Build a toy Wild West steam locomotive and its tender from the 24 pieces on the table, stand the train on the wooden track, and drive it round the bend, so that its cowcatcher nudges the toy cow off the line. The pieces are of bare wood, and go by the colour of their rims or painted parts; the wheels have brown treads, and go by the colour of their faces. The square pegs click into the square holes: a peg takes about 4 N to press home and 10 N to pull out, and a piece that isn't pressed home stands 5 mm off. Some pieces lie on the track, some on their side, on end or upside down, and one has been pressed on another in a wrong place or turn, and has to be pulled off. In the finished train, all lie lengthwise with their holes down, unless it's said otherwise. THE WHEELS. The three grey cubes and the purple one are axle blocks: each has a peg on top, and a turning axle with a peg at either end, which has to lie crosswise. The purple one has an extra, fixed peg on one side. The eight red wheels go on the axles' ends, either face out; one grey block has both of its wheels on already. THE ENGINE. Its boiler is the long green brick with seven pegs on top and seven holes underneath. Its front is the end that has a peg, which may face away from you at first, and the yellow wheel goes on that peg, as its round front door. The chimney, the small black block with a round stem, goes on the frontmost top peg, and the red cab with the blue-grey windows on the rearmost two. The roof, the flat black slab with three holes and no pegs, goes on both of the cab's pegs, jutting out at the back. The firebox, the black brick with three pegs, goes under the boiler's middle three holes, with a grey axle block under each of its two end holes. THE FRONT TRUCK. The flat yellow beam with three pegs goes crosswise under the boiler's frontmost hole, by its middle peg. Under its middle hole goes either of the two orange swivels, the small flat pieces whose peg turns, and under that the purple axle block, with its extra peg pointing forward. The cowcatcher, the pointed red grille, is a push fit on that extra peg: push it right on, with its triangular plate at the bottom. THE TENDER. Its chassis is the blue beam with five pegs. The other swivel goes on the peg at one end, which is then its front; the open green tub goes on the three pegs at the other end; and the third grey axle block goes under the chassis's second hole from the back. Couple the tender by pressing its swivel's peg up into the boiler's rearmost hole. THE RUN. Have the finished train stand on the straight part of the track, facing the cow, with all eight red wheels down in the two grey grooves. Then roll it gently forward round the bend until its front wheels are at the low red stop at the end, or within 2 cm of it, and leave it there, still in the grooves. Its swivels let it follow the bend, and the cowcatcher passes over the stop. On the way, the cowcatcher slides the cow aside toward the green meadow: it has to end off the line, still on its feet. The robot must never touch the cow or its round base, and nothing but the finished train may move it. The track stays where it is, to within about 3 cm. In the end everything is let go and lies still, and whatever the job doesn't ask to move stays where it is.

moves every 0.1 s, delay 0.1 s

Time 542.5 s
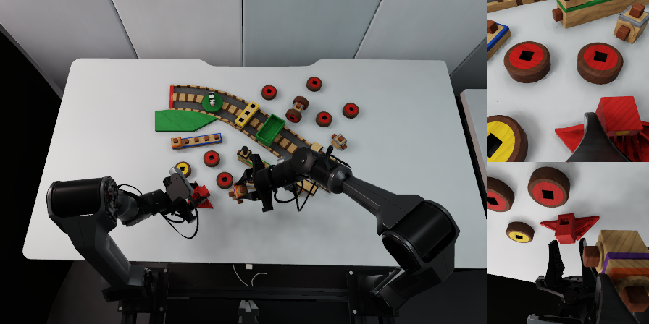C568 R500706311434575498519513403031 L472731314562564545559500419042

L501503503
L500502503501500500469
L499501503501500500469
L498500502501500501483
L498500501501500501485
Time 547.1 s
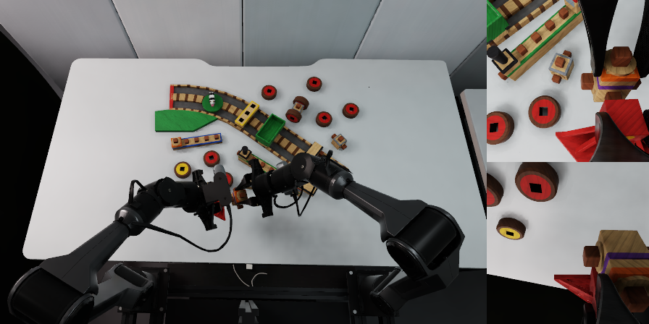C568 R499705307435576497520513403031 L488705301547584527530514405026

L502501499500502501490
L502501500
hold
L501501499
hold
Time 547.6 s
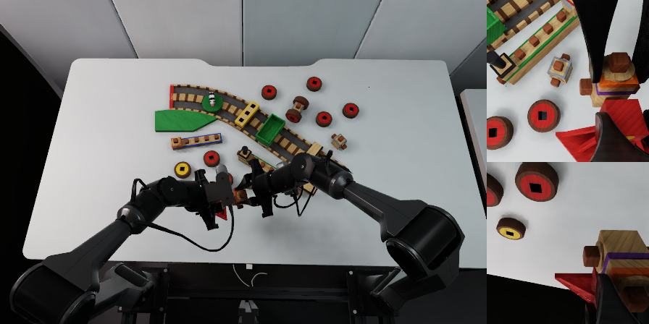C568 R499705307435576497520513403031 L490705301548584526528513405026

L500501500
hold
L500501501
hold
L500501500
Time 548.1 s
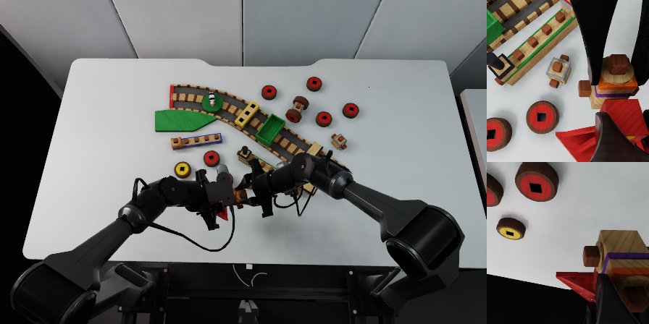C568 R499705307435576497520513403031 L490705301548584526528513405026

L500501500
L502501501
L503502501
L502501501
hold
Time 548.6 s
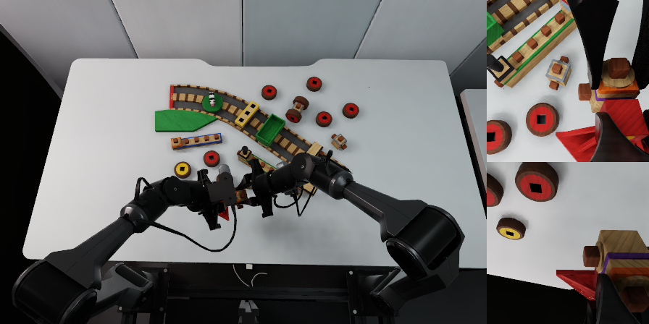C568 R499705307435576497520513403031 L491706301548584526528513405026

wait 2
R500499499 L502501501
L504501502
R494493496498499503490 L507500503501499499490
R488487492496500505490 L509497503500498497490
R482480488494500508490 L510495504500497496490
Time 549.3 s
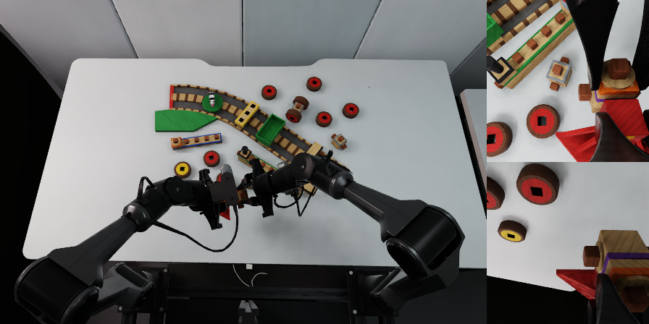C568 R500706307435576498519513403031 L492706301547584526527514405026

R477475484493500510490 L511493504499496495490
R479477485494499509490 L510494503499497495490
R480478485495498509490 L509494503499497495490
R489488492498497504490 L505497501500499498490
R498498498501497499490 L501500499500500500490
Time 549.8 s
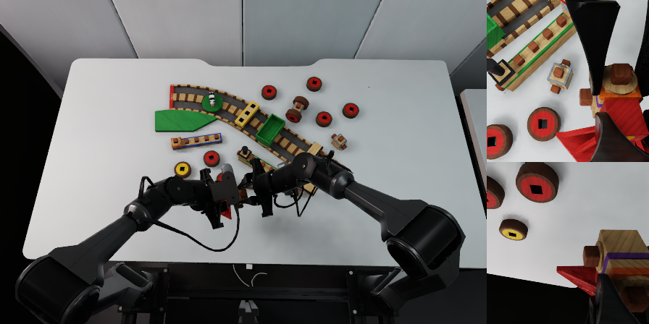C568 R499705307434575497517512402030 L492706302548584526528514405026

R499499498502497499490 L500500499
R500501499502497499490 L499501498500501501490
hold
hold
hold
